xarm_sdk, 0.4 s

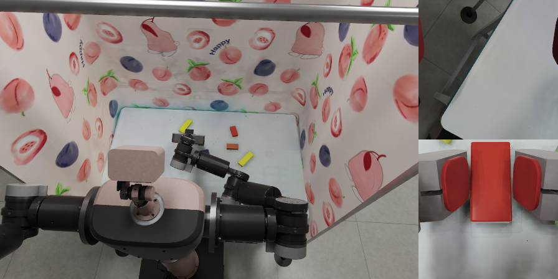R 549 -23 21, 55 9 -83, 0 -99 -11, 29. L 262 479 362, 58 -5 -82, 46 -80 38, 105. Camera -209 -175 1231, 53 3 -85, 6 -100 0
right.set_servo_cartesian([548.9, -23.3, 20.6, -172.7, -33.0, -4.1])
right.set_gripper_position(232)
left.set_servo_cartesian([262.5, 479.3, 362.0, 155.3, -26.1, 41.4])
left.set_gripper_position(840)

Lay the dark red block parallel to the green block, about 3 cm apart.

right.set_servo_cartesian([548.8, -23.1, 17.0, -173.0, -32.9, -4.9])
right.set_gripper_position(228)
left.set_gripper_position(850)
